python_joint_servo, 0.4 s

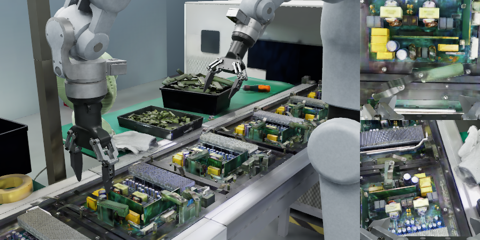R joints -132 -57 74 114 87 -19 -10, 396 17 158, 11 56 -82, 98 -18 1, 102. L joints 106 48 -5 -99 -47 -8 30, 338 512 85, 0 0 -100, -100 -3 0, 83. Camera -253 948 449, 61 -73 -31, -76 -64 0
right.servo_j([-2.313, -0.995, 1.300, 1.983, 1.516, -0.332, -0.175])
right.gripper.move(0.102)
left.servo_j([1.851, 0.833, -0.095, -1.727, -0.820, -0.144, 0.518])
left.gripper.move(0.083)

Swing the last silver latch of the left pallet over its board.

left.servo_j([1.865, 0.830, -0.102, -1.700, -0.800, -0.169, 0.524])
left.gripper.move(0.084)
